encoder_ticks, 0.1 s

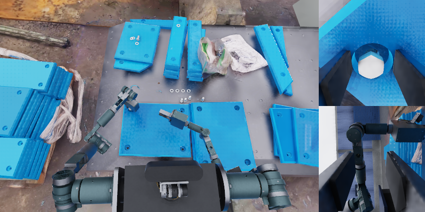R joints -105 91 73 -102 86 47 1, 408 11 284, 45 89 -1, -4 1 -100, 30. L joints -121 -93 133 -61 -21 89 -1, 532 232 49, -6 0 -100, -62 -79 3, 41. Camera 27 42 1396, 36 -2 -93, -3 -100 1
859,3084,2883,883,3022,2585,2055,30,670,992,3564,1352,1812,3065,2042,41

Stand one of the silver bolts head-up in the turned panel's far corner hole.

859,3084,2883,883,3022,2585,2055,30,670,997,3561,1326,1809,3085,2038,40
